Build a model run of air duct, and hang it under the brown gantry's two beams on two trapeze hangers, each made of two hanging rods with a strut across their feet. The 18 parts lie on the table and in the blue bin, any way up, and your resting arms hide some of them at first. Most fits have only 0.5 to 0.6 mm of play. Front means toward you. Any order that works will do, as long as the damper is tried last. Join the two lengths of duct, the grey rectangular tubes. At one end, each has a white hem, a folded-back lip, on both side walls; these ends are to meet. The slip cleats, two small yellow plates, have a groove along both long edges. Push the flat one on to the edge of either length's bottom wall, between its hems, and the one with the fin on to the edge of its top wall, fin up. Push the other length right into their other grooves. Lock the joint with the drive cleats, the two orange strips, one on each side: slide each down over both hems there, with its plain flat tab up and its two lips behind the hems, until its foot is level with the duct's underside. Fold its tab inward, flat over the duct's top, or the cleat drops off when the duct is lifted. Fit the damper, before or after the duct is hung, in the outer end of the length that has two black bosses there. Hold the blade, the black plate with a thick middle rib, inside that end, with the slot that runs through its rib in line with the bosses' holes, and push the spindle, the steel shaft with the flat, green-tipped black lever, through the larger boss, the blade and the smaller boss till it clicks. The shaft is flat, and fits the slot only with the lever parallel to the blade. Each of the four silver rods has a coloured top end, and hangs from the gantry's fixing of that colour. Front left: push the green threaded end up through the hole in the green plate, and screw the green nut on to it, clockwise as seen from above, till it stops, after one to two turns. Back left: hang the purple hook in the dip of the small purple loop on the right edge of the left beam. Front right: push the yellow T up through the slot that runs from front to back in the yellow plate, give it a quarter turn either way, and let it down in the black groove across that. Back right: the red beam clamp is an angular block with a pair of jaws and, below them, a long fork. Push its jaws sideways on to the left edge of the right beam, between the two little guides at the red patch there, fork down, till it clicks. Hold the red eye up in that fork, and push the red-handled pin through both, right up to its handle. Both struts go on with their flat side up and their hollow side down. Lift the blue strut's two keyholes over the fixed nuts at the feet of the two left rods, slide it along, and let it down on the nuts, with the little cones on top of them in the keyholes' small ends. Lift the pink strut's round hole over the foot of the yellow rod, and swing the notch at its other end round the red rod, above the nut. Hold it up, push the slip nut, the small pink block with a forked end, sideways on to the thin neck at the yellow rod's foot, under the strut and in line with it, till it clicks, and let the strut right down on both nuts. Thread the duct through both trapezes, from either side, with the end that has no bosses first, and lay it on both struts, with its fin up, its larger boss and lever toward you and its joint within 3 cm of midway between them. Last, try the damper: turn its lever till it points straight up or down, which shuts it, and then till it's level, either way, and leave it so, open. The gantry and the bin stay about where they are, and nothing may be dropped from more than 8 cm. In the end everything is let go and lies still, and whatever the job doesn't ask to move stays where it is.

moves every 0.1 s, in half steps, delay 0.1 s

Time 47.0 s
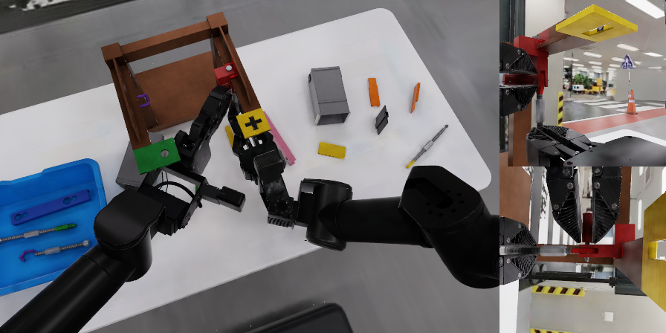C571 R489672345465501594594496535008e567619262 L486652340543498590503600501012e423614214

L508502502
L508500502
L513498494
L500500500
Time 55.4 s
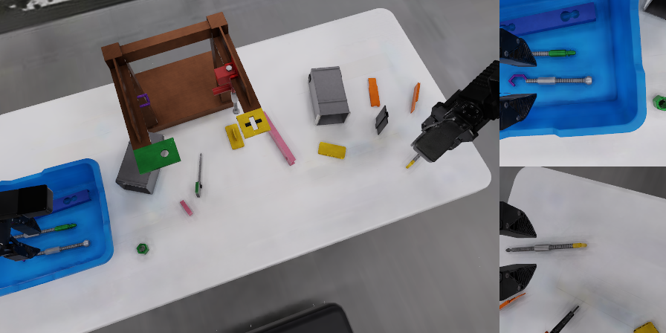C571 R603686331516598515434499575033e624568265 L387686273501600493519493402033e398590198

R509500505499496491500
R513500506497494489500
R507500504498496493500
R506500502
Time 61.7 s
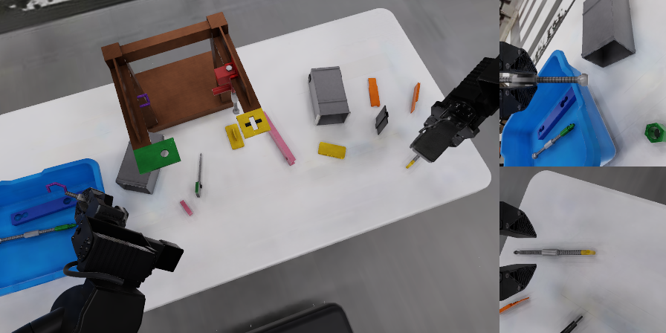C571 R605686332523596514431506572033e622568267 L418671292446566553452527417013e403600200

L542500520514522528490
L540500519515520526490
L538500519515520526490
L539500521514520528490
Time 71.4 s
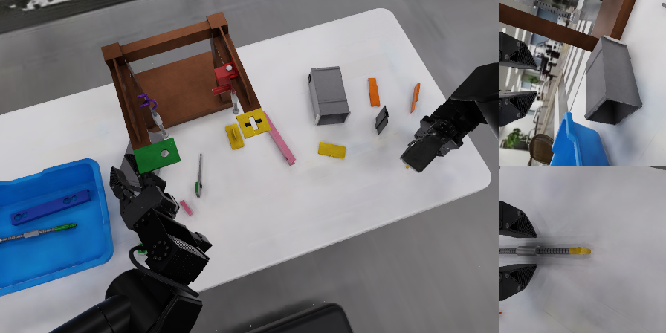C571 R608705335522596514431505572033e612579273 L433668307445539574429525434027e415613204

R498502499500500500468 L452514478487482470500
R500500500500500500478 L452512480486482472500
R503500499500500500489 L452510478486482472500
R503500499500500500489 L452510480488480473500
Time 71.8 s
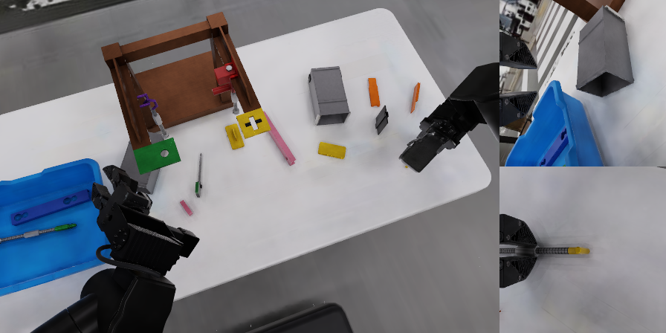C571 R608706335522596514431505572013e612579273 L422673302446560559447530421027e410610200

R503500499500500500489 L449508481488480473500
L449510481486482472500
L447506483488482473500
L449506483488480473500
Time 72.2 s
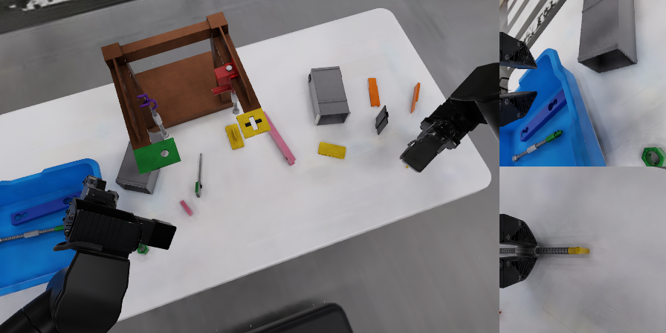C571 R608706335522596514431505572013e612579273 L412677296453577544466530411027e405605197

L447508483487480475500
L446508484487480475500
L445508482488480473500
L442508483488480473500
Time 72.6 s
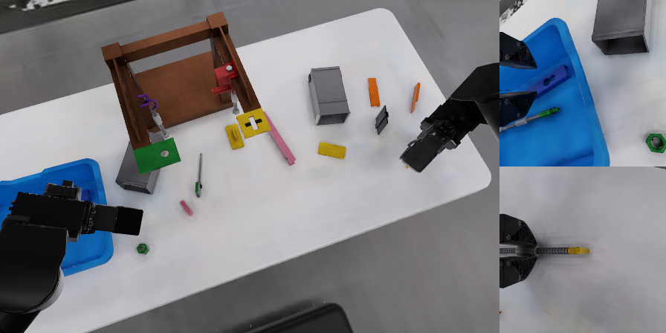C571 R608706335522596514431505572013e612579273 L403681291465589528485524404027e402601194

L441508481485480474500
L442508483487480475500
L446506484489480477500
L461504489492486485500
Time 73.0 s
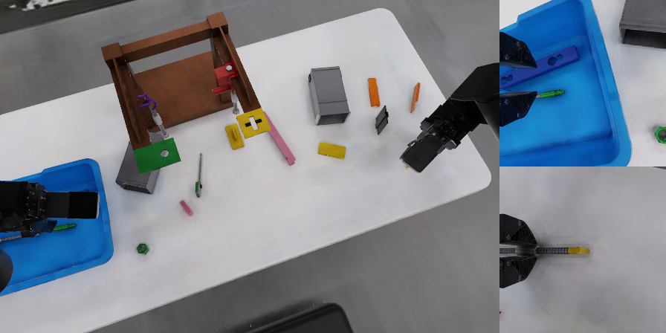C571 R608706335522596514431505572013e612579273 L393684286481597514503515401027e400598195

L473502493494490487500
L477504493494492487500
L475502494495492490500
L480502496494492492500
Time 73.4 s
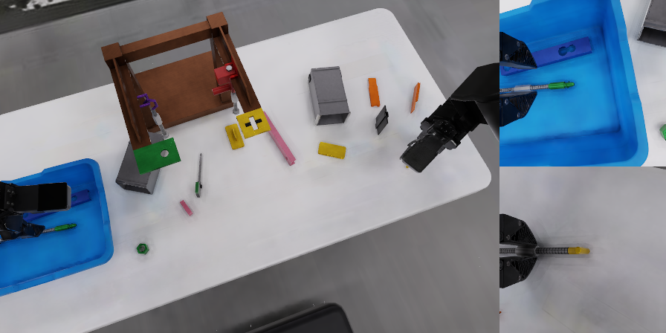C571 R608706335522596514431505572013e612579273 L387685284490599507512509401027e401598197

L484502497496494492500
L490498499500496494500
L490498499497496495500
L488500498497496495500
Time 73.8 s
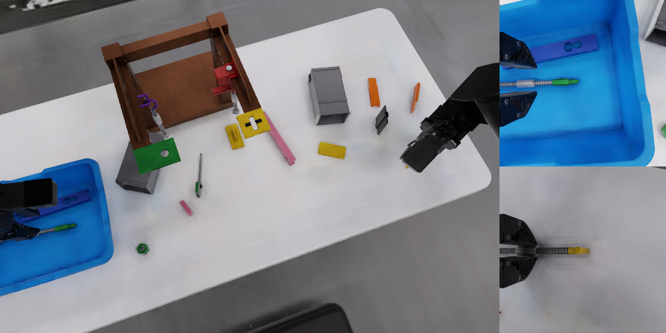C571 R608706335522596514431505572013e612579273 L384686282495600504516505401027e401597198

L486502498498494493500
L490500499497496495500
L497496503
L501496504
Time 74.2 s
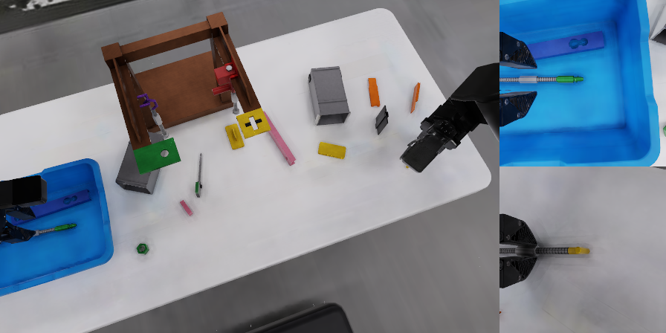C571 R608706335522596514431505572013e612579273 L382687281498600502519502402027e402597200

hold
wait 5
R498488499
R498476499
R493456502501502503490
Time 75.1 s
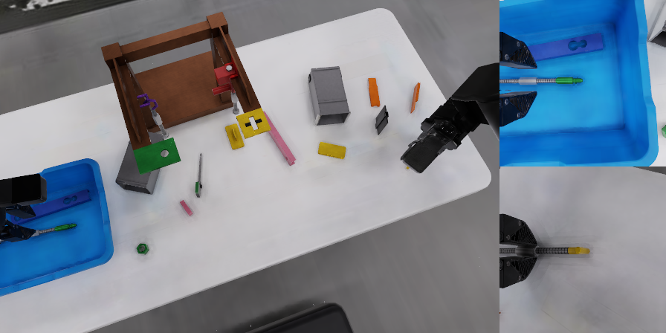C571 R608704334522597514431505572013e614577272 L382686282499600502519502402028e402597200

R489442503503504505490
R466450501506512515490
R446464499508520521490
R434474495508522526490
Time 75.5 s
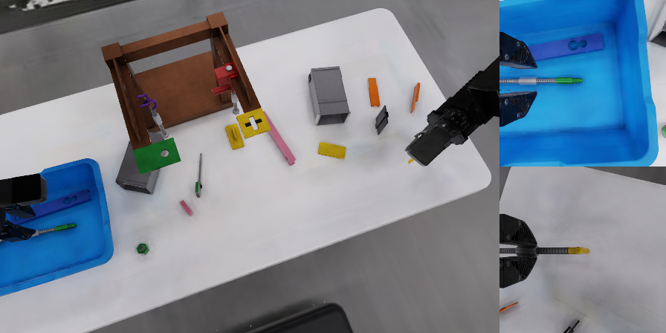C571 R604695333517598514436500577013e619573269 L382686282499600502519502402028e402597200

R432478497508524528490
R432480495508526528490
R430480494508526528490
R432480490508524528490
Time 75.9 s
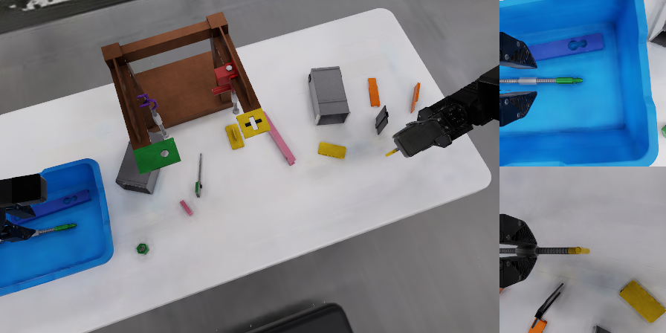C571 R590691331500598518453484587013e624572265 L382686282499600502519502402028e402597200

R433480493508524528490e523510476
R434480491508526528490e520510477
R434480491509526530490
R434480491508524528490
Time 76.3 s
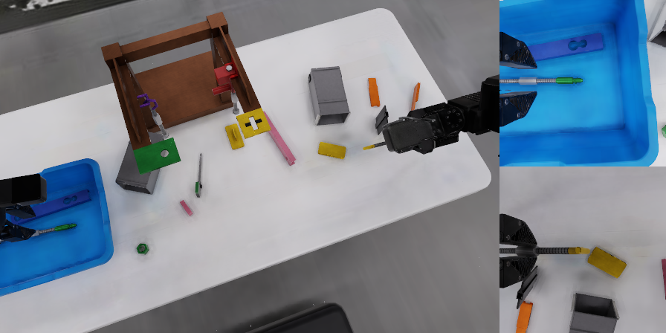C571 R576688329483595526476471593013e628573261 L382686282499600502519502402028e402597200

R438480490506524527490
R434478491508524528490
R437480492508526526490
R434482489508524528490
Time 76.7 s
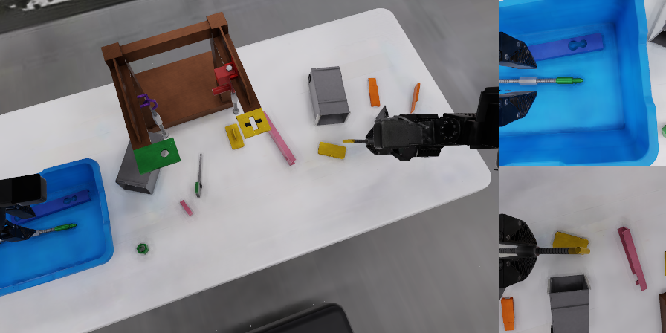C571 R563684327470589535501463593013e629574258 L382686282499600502519502402028e402597200

R436482490508524528490
R436482490506524527490
R434480491506524527490
R432480490508524528490
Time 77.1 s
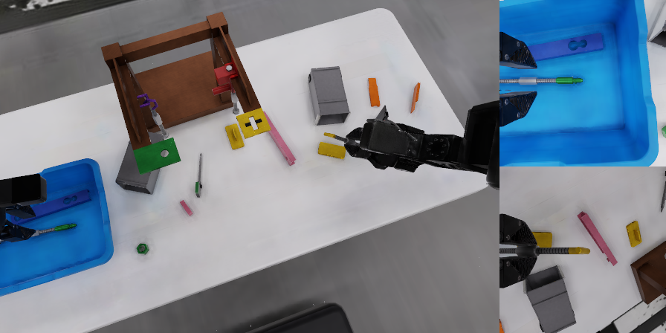C571 R550680325461579547526461588013e629576258 L382686282499600502519502402028e402597200

R433482486508522528490
R434484485506522527490
R433484486506524527490e486538504
R432482488508524528490e482544503
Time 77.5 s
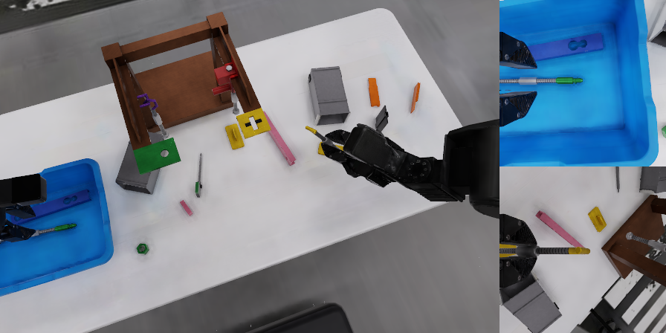C571 R537676324456567559550464579013e627580259 L382686282499600502519502402028e402597200

R433484486505524529490
R434484485505524529490
R433484486508524528490
R433486486506524527490
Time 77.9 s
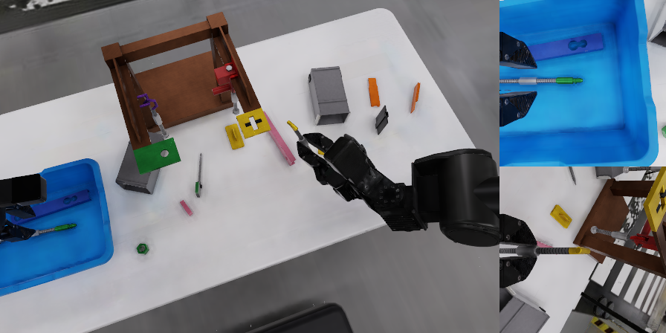C571 R523672322455554571570472565013e622589261 L382686282499600502519502402028e402597200

R437486488506524527490
R438486490506524527490
R446490491505520525490
R462492494503514516490
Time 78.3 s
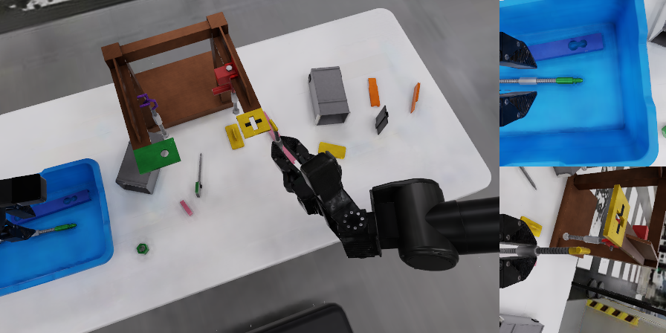C571 R510668319459542581585485551013e613601262 L382686282499600502519502402028e402597200

R472494497503512511490e472540489
R471490499504512514490e471540486
R475494498502512513490
R481496500501510509490
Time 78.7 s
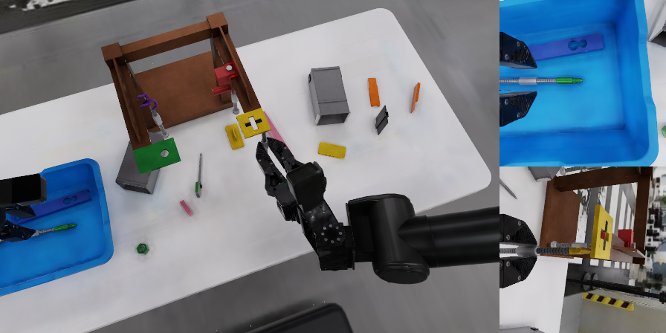C571 R503667318463536586590493542013e606608261 L382686282499600502519502402028e402597200

R483496501502506507490
R487496500503504505490
R489496501503506505490
R487494502502506507490
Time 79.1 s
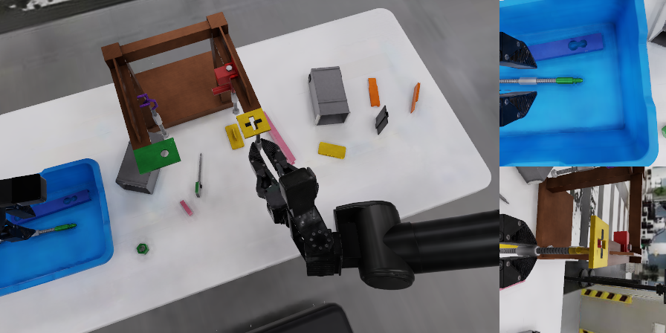C571 R500666317465533588592497538013e602612260 L382686282499600502519502402028e402597200

R485496501502506507490
R491498501501506503490
R496498501
R499498504
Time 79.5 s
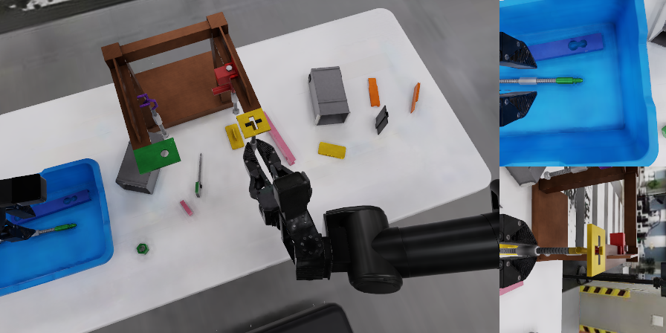C571 R498665317467531589594499535013e599614260 L382686282499600502519502402028e402597200

hold
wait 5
R499494502
R499490502502498501490
R497490501
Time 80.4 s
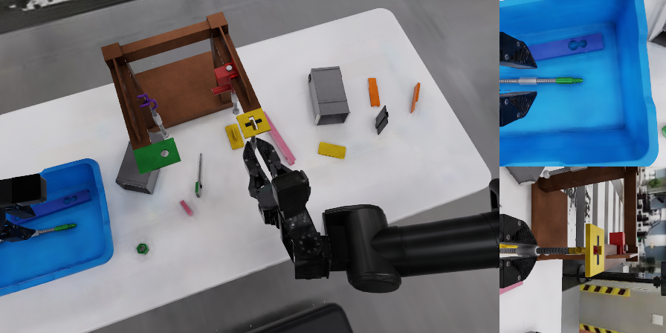C571 R498665318467531589594499535013e599614260 L382686282499600502519502402028e402597200

hold
R499496497
R499492497
R500488500
R500486500
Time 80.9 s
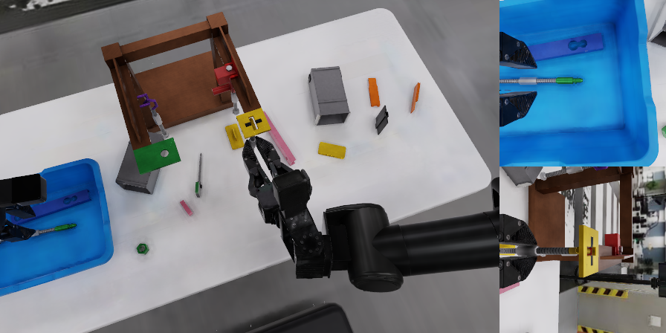C571 R498663318467530589594499535013e599614260 L382686282499600502519502402028e402597200

R500484500
R500482500
R499484502
R499486502
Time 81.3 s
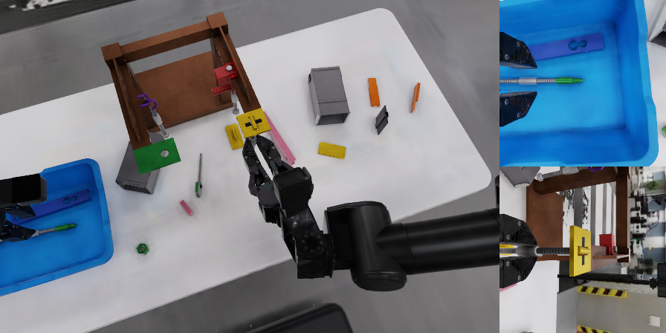C571 R498661317467531589594499535013e600613261 L382686282499600502519502402028e402597200

R500490500e504504493
R500496500e502506492
hold
hold
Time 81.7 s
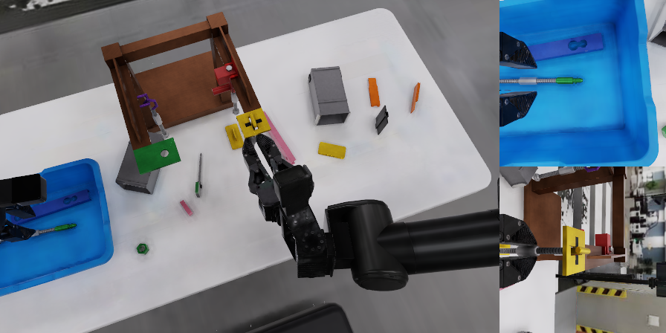C571 R498659318467530589594499535013e601613260 L382686282499600502519502402028e402597200

R501500498500494500490
R501500498500488500490
R503500499500476500490
R503500499500464500490
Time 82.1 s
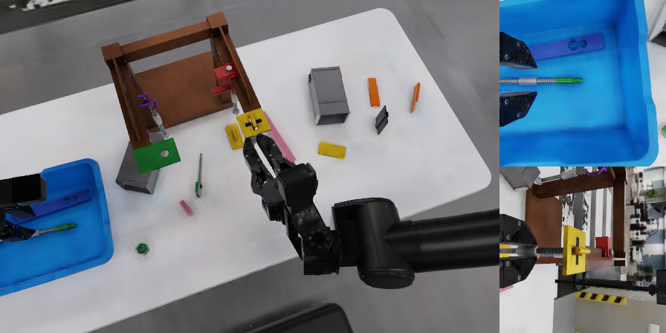C571 R498659318460530587591499542013e604610260 L382686282499600502519502402028e402597200

R503498497500462500490
R503498499500462500490
R502498501500462500490
R504498501500462500490
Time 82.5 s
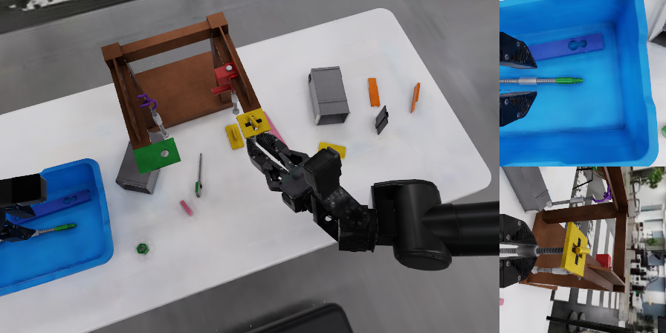C571 R498659317437530571575500566013e614602260 L382686282499600502519502402028e402597200

R504500501500462500490
R503500503501464498490
R503500503501464498490
R503500503502462501490e506492500
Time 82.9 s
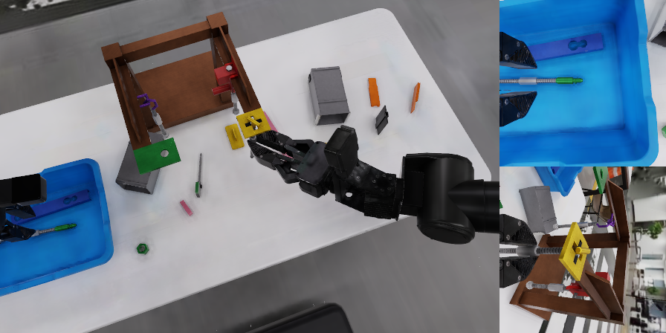C571 R498659317419531550553500585013e618596260 L382686282499600502519502402028e402597200

R503500505502462501490e499500502
R503500505500464500490
R501498509500464500490
R501496511502464501490
